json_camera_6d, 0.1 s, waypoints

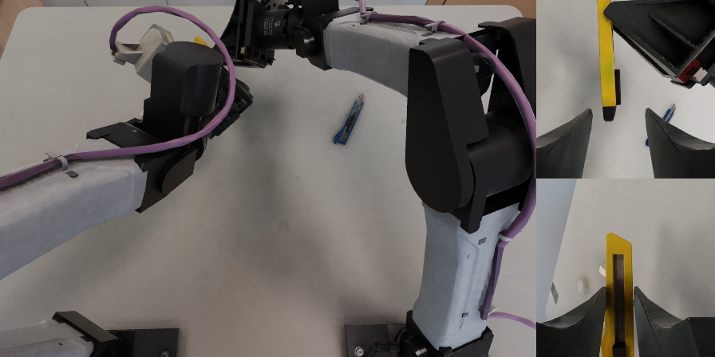R -86 -215 587, -85 -16 50, 51 -5 86, 25. L -61 -134 548, 8 -60 79, 72 -52 -47, 49. Camera 580, 1 -39 -92
{"right": {"position": [-0.086, -0.215, 0.587], "rotation": [0.115, -0.985, -0.127, 0.511, -0.051, 0.858], "gripper": 0.025}, "left": {"position": [-0.061, -0.134, 0.548], "rotation": [-0.693, -0.607, -0.390, 0.717, -0.518, -0.467], "gripper": 0.049}}

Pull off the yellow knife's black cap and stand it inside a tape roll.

{"right": {"position": [-0.086, -0.215, 0.587], "rotation": [0.112, -0.984, -0.137, 0.509, -0.062, 0.859], "gripper": 0.000}, "left": {"position": [-0.061, -0.129, 0.559], "rotation": [-0.705, -0.592, -0.391, 0.708, -0.547, -0.447], "gripper": 0.048}}
